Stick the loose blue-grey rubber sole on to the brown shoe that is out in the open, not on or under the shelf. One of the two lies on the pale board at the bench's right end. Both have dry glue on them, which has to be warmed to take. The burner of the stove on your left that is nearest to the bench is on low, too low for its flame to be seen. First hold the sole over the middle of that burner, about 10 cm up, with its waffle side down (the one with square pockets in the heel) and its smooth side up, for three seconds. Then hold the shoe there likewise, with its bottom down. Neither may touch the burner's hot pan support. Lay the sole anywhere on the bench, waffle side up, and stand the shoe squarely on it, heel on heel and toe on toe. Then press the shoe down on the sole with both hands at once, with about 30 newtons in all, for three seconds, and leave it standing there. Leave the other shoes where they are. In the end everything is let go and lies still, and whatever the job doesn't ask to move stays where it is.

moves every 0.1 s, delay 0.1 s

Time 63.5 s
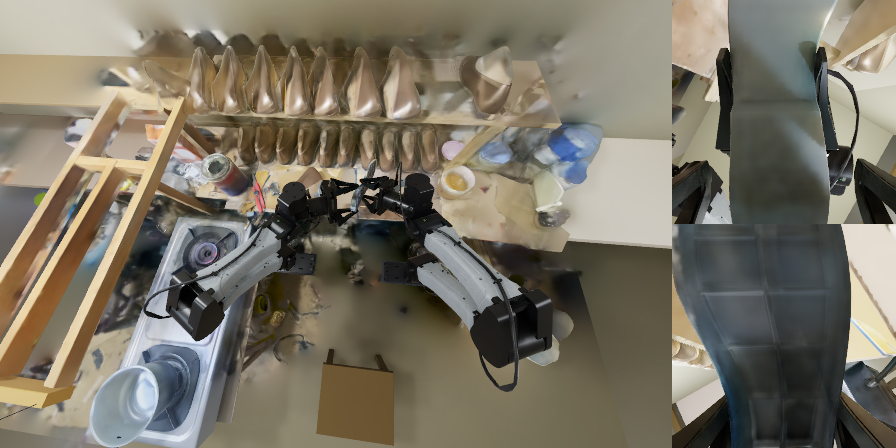C572 R514639325426536557502586449059 L507630311595514528497414551087

R505510496498502494500 L471503491509498508500
R508518495495503489500 L481506493513497513500
R510519495495503485500 L487504498518495516500
R511518498495503482500 L491501503519493518500
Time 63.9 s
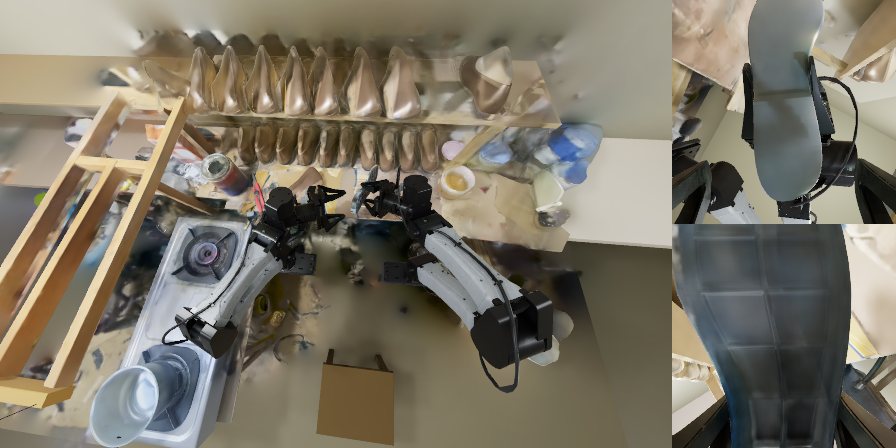C572 R517647322432549555509579440059 L499636307591525532507412548087

R512512503497504480500 L492496508521491519500
R513507508497504479500 L492493511521491518500
R515509510495504477500 L492494512519491518500
R516509512494504477500 L494494512517492516500
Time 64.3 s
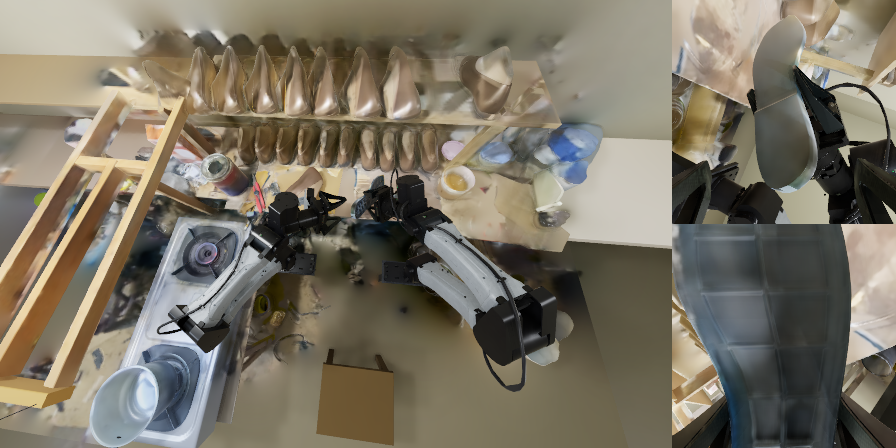C572 R521655321446569549523568430059 L498640306584538540524409535087

R515508514494504477500 L495493511515493515500
R516507515494504477500 L496496511513493515500
R516507515493504476500 L498498510511494514500
R517506516493504476500 L499499509511495513500
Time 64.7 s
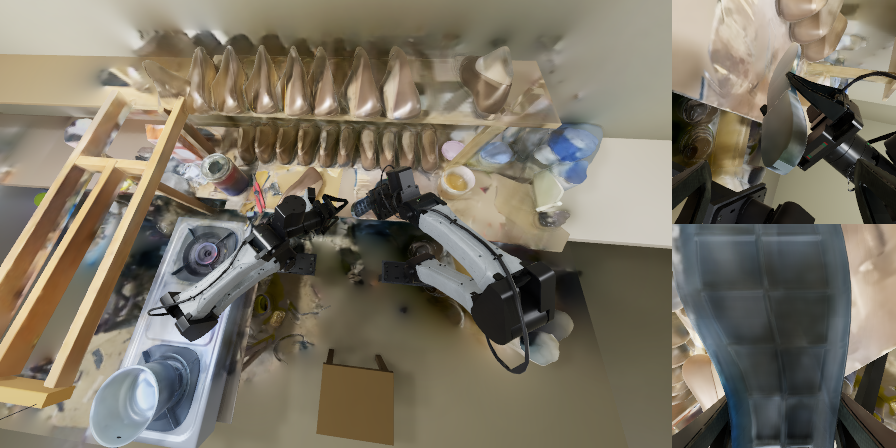C572 R525660323467585540534550421059 L498642306576545546538411525087

R517506517492504476500 L500500508511496513500
R518506517492504476500 L501502507511496513500
R517506517492503476500 L501504506511496512500
R518506517492503476500 L501507506513496512500
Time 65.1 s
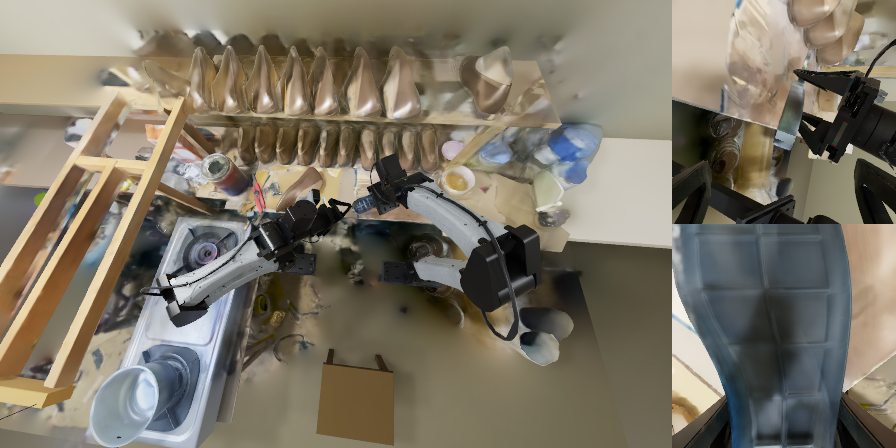C572 R530664326490596527541529413059 L500646305570552549551415517087

R518506518492503475500 L501512506514496512500
R519507518492503475500 L500525505514496515500
R519508517493503475500 L497535504514495517500
R514504513497503482500 L494527505511494514500
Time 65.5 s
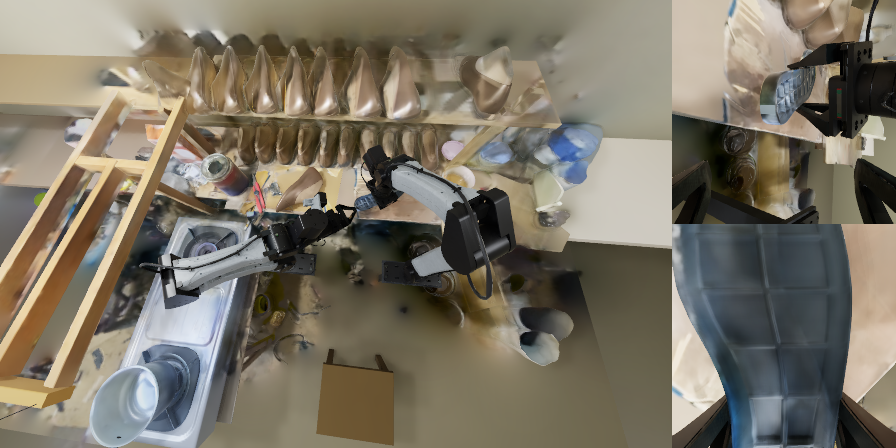C572 R535668330514598514544507410059 L503652305566551555559420504087

R510508510500502488500 L492517506508494509500
R507511507501502492500 L493507507506494505500
R506515504500501493500 L494507505505496504500
R505515503499501494500 L495507504504497504500
